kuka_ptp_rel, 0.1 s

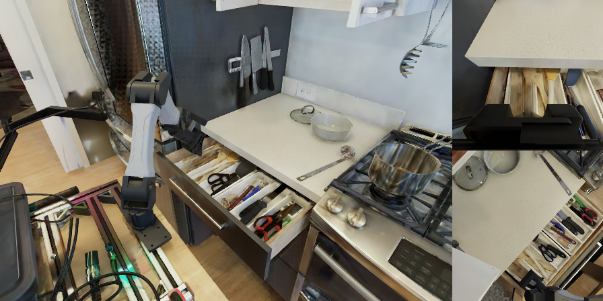R joints 43 129 68 7 29 32, 380 272 -59, 70 0 -71, 2 -100 2, 18. Camera -133 -518 601, 54 62 -57, 75 -66 -1

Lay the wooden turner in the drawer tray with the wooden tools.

PTP_REL {A1 0.68, A2 1.14, A3 -1.70, A4 4.17, A5 1.31, A6 -0.44}
GRIP(0.0)
